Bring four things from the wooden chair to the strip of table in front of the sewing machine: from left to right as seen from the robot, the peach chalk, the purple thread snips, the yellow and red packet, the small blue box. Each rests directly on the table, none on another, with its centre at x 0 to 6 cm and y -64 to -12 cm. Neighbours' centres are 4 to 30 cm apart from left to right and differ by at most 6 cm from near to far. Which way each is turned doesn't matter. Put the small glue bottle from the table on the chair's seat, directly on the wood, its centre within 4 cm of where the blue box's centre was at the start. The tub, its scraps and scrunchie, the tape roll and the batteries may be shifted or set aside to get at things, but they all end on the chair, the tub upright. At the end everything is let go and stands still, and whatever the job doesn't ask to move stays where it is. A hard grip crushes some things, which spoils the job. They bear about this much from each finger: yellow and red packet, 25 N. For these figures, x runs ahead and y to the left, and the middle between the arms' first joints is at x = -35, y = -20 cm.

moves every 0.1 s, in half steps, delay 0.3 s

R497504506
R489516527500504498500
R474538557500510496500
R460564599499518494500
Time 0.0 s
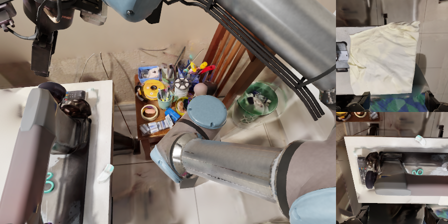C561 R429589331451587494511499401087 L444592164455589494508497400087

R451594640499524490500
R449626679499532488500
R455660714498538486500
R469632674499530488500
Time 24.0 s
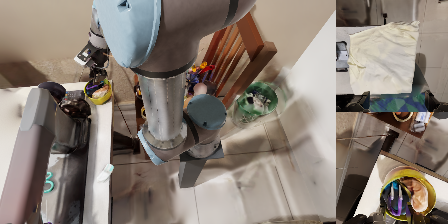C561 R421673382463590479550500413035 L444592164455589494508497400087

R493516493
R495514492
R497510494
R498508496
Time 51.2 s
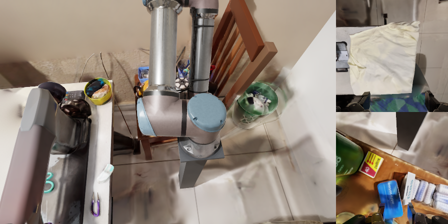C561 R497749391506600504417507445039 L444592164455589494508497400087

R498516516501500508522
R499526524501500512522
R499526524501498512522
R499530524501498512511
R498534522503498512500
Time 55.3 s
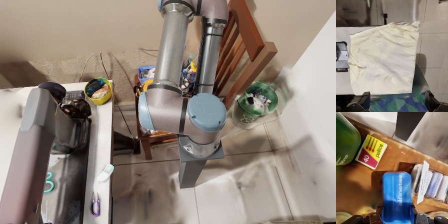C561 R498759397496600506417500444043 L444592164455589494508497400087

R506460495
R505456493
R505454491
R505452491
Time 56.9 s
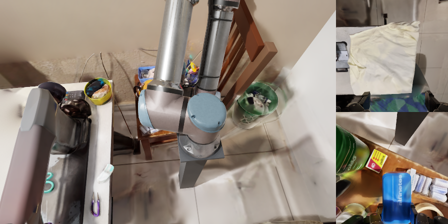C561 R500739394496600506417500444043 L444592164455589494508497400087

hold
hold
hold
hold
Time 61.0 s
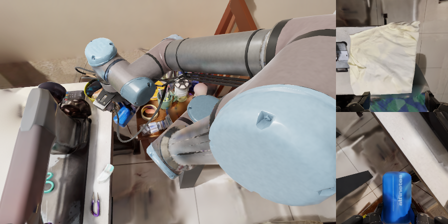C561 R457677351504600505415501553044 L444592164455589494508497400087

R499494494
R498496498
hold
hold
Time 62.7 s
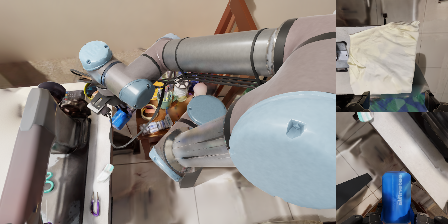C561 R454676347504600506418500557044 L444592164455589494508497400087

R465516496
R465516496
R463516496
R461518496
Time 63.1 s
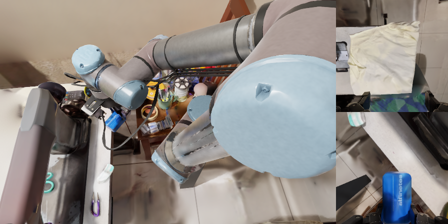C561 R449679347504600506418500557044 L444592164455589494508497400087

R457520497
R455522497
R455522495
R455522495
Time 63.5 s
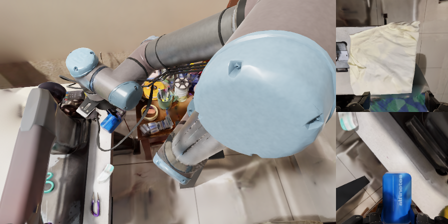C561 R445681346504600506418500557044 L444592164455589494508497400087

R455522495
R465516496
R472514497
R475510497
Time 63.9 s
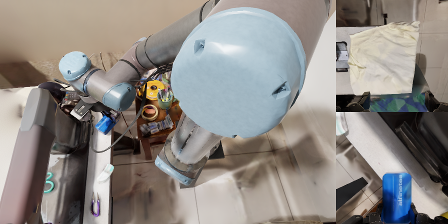C561 R439683346504600506418500557044 L444592164455589494508497400087

R480508498
R484508498
R490506499
R494504499
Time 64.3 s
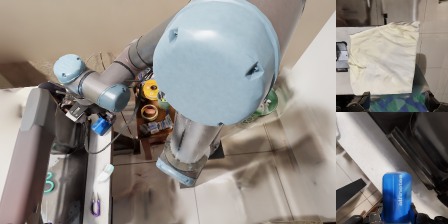C561 R436685345504600506418500557044 L444592164455589494508497400087

R496502500500500500514
R498500500500500500513
R498500500500500500513
R500500500500500500513
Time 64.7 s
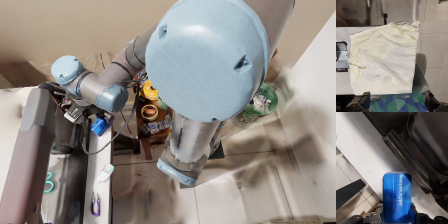C561 R434686345504600506418500557044 L444592164455589494508497400087

R500500500500500500512
hold
hold
hold
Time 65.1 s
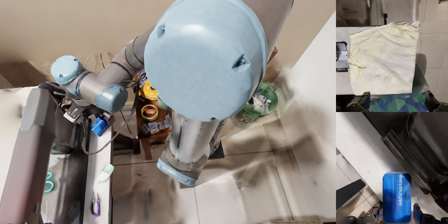C561 R434686345504600506418500557057 L444592164455589494508497400087

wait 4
R501488494
R501478488
R502474486
R502472478500500500494
R503476470500500500494
R504478463500500500494
R504480461
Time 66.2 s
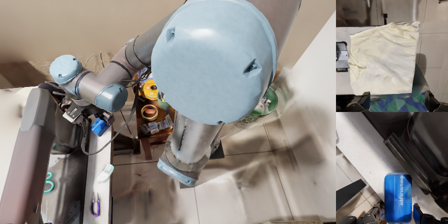C561 R434684344504600506418500557057 L444592164455589494508497400087

R506484459498498500500
R505488457496496502500
R505492453494494503500
R507494451492492503500
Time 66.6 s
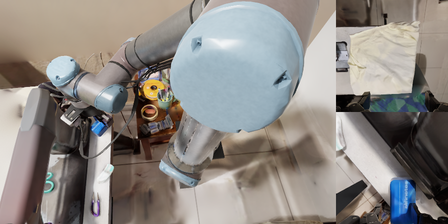C561 R435681340504600506418500557051 L444592164455589494508497400087

R509496449492492503500
R507496453492492503500
R507498455492492503500
R507500457492492505500
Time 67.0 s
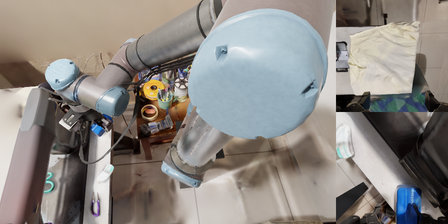C561 R435680335503600504417500555051 L444592164455589494508497400087

R506500459492492505500
R506502463492492505500
R505502467492492505500
R505502469492492503500
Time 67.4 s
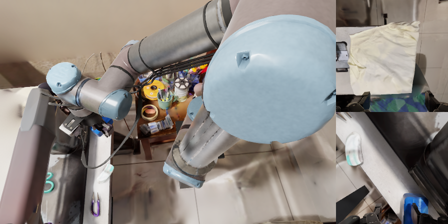C561 R436680330501600501415500553051 L444592164455589494508497400087

R505502473494494503500
R503502475494494503500
R504502477496494502500
R504500479496496502500
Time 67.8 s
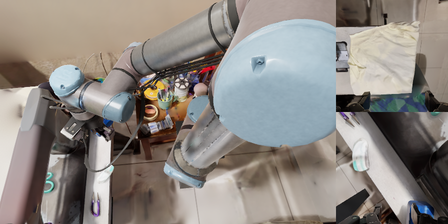C561 R436680326499600498413500550051 L444592164455589494508497400087

R502500482496496502500
R502500482
R502500484496496502500
R502502486
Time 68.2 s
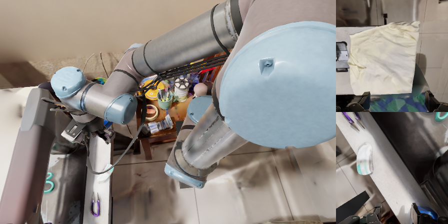C561 R436680323498600496412500548051 L444592164455589494508497400087

R503502488
R503502488
R503502490498498500500
R503500490498498500500
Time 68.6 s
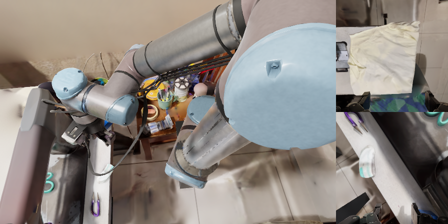C561 R437680322497600495412500547051 L444592164455589494508497400087

R503500490496498500500
R503500490
R503502490496496500500
R503502490
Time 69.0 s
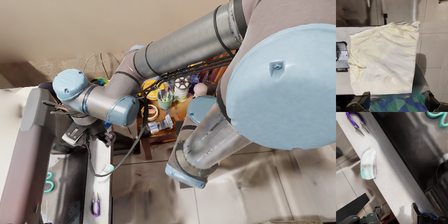C561 R437680321497600494411500546051 L444592164455589494508497400087

R503502490
R503502490
R503500490498498502500
R501500492
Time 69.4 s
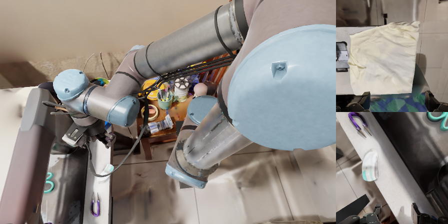C561 R437680320497600493411500545051 L444592164455589494508497400087

R501500494
hold
hold
hold
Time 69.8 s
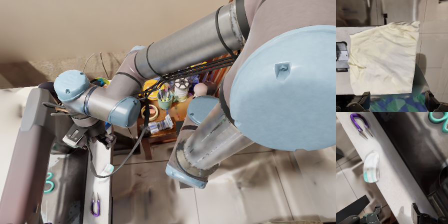C561 R437680318496600493411500545051 L444592164455589494508497400087

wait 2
R501504488
R504508477
R505510467500498500500
R506512461
R506512461
R506512459
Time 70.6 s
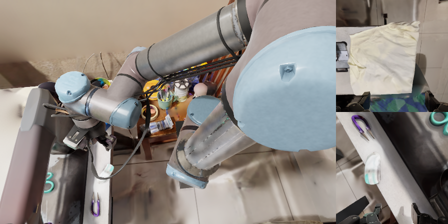C561 R437680317496600492410500544051 L444592164455589494508497400087

R506514459
R505514457500498498500
R507514455
R506514461
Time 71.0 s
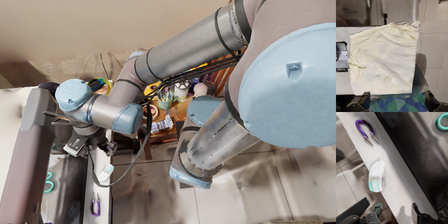C561 R438682312496600492410500543051 L444592164455589494508497400087

R506514459
R506516459
R505516457
R507518457
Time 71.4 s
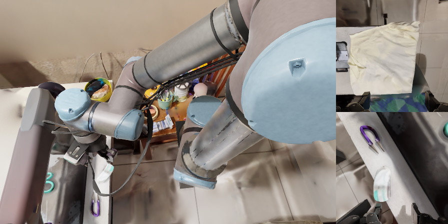C561 R439683307496600492410500543051 L444592164455589494508497400087

R507518457
R506516461
R506518463
R504520465
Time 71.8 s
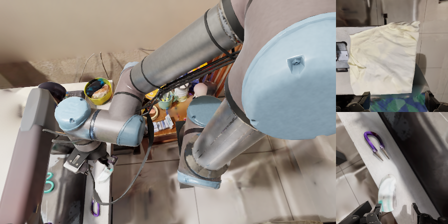C561 R439685302496600492409500542051 L444592164455589494508497400087

R505520471
R504520479
R503518488
R501518494
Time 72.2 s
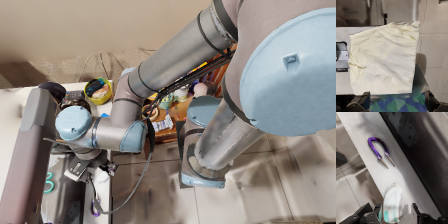C561 R440687297496600492409500542051 L444592164455589494508497400087

R500518498
R500516500
R500516500
R500512502
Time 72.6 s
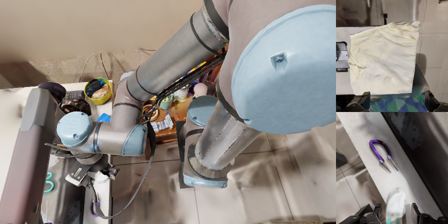C561 R440689295496600492409500542051 L444592164455589494508497400087

R500508502
R500504502500500500460
R500502502500500500460
R500502502500500500460
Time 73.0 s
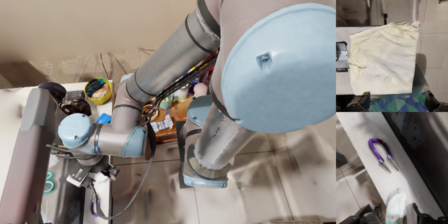C561 R440691295496600492409500542051 L444592164455589494508497400087

hold
R500502502500500500461
R502498502502500500470
R502494502502500500470
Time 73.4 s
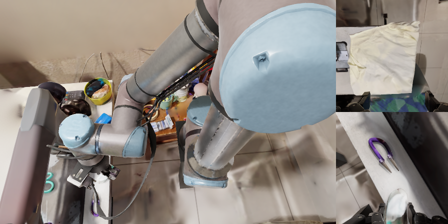C561 R440691295496600492409500542034 L444592164455589494508497400087

R500496502502500500470
hold
hold
hold
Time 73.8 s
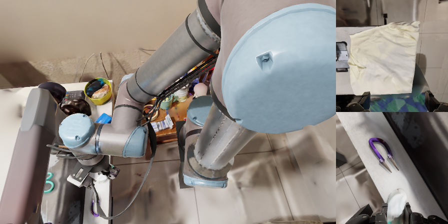C561 R440691295496600492409500542030 L444592164455589494508497400087

hold
R500486498
R500474498
R500464500
R500456500
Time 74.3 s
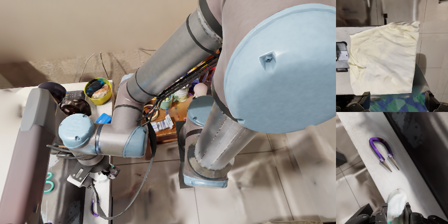C561 R441690295496600492409500542030 L444592164455589494508497400087

R500454500
R500464500
R500476500
R500486500
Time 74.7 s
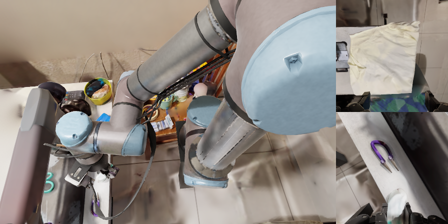C561 R441687295496600493409500542030 L444592164455589494508497400087

R500494500
hold
hold
hold
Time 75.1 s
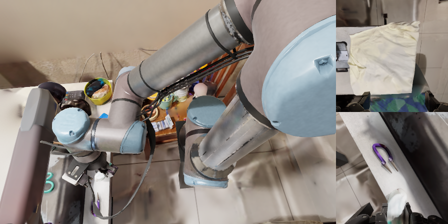C561 R441683295496600493409500542030 L444592164455589494508497400087

hold
R497500508498504500490
R494494533498518498490
R488488572498538498490
R486478614498562496490
R489468656497584494490
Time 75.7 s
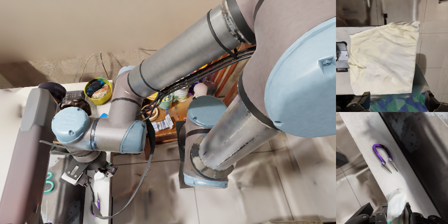C561 R440683295496600492410500543030 L444592164455589494508497400087

R498462689497604492490
R513456712495618492490
R530452720495626492490
R548452718495626494490
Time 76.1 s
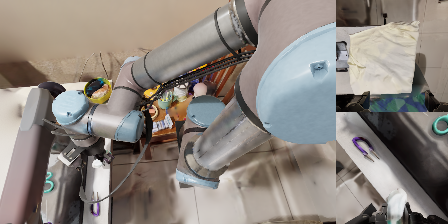C561 R439681304496600492418501558030 L444592164455589494508497400087

R562456702495622494490
R567460676495612494490
R566468644496594496490
R554476605496572496490
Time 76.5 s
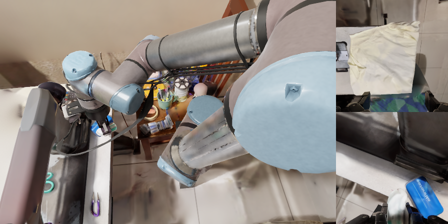C561 R441675333495600493461505592030 L444592164455589494508497400087

R537484566498546498490
R522490538498528500490
R512494519498514500490
R507496509500506500490
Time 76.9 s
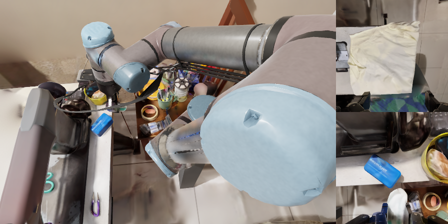C561 R448671351494600493501507600030 L444592164455589494508497400087

R502498504
hold
hold
hold
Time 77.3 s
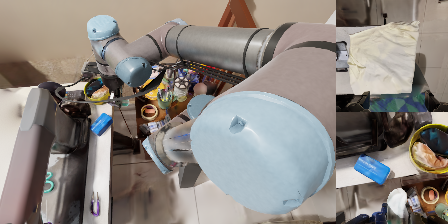C561 R450670355494600493509507599030 L444592164455589494508497400087

R500504504500502500490
R500514516500506500490
R500528534498512500490
R502550558498520498490
R507572580498528498490
R513592599498536498490
R525612616498544498490
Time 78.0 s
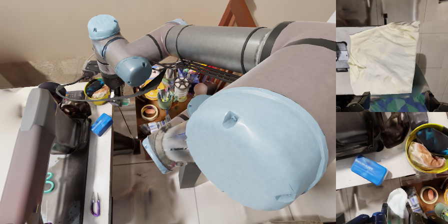C561 R450671357494600494512507599030 L444592164455589494508497400087

R540628624496552498490
R556644629496558498490
R574654627496562498490
R591662617496566498490
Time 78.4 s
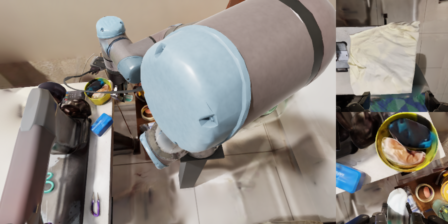C561 R451679367494600494524508597030 L444592164455589494508497400087

R606666603496568498490
R618666584494570499490
R626660565494572499490
R628652545494572501490
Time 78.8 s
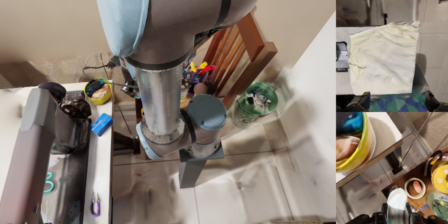C561 R459699385493600494550509586030 L444592164455589494508497400087

R627642524496570500490
R621628507496568500490
R612612492496566500490
R601598481496560500490
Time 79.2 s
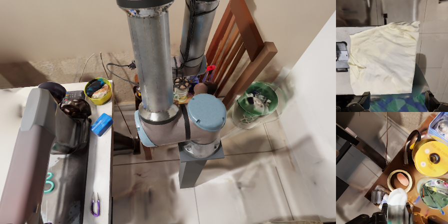C561 R474718394492599494573510568030 L444592164455589494508497400087

R588582474496556500490
R573566470496550500490
R559552471496542500490
R545540473496534500490
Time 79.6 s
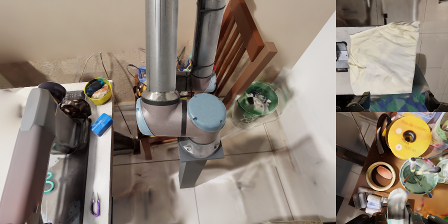C561 R488732395490599495589511545030 L444592164455589494508497400087

R532526478498524500490
R518516484498514500490
R511508489498508500490
R503504494
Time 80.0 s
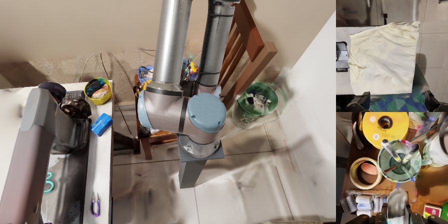C561 R496739392489599496595511528030 L444592164455589494508497400087

R501502494
R500502496
R500502496
hold
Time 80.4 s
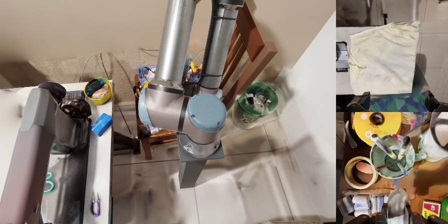C561 R498741391489599496597511523030 L444592164455589494508497400087

hold
hold
hold
hold
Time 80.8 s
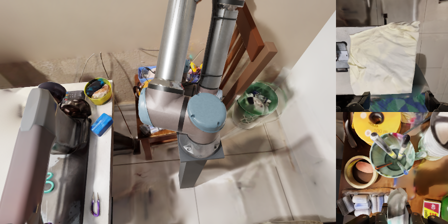C561 R498741390489599496597512523030 L444592164455589494508497400087

R502510504
R505522508
R507532511
R510540517
R510544517
R510544517
R510546517
R510546517
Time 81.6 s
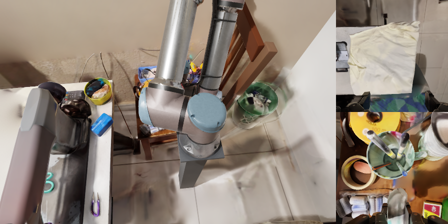C561 R499744391489599495597512523030 L444592164455589494508497400087

R510548517
R510546517
R510546515
R507544513
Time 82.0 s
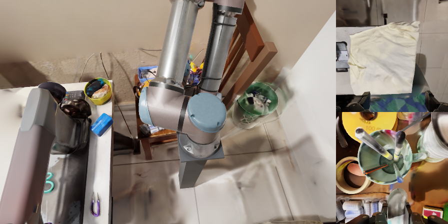C561 R500750393489599495597512523030 L444592164455589494508497400087

R505546510
R501546506
R498548504
R498548502
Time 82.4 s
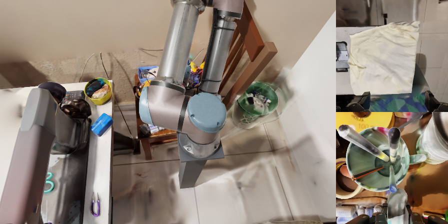C561 R501755394489599495597512523030 L444592164455589494508497400087

R496550502
R496542500
R496536500
R496530500
